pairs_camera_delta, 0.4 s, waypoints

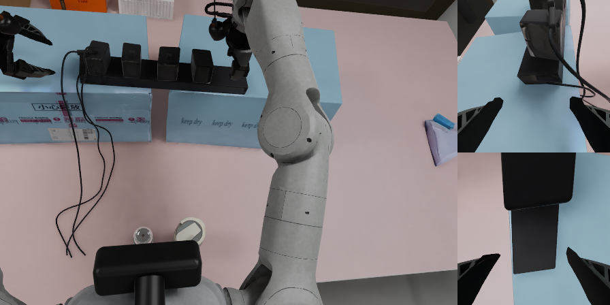R 8 -227 915, -20 38 90, -4 -93 38, 82. L -432 -231 844, 52 9 85, 21 95 -22, 82. Camera 1056, 20 -45 -87

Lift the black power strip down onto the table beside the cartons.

R: position x=+3 y=+0 z=+2 rotation rx=+0.1 ry=+0.6 rz=+0.0 | L: position x=+0 y=-1 z=+0 rotation rx=+0.0 ry=-0.1 rz=+0.0
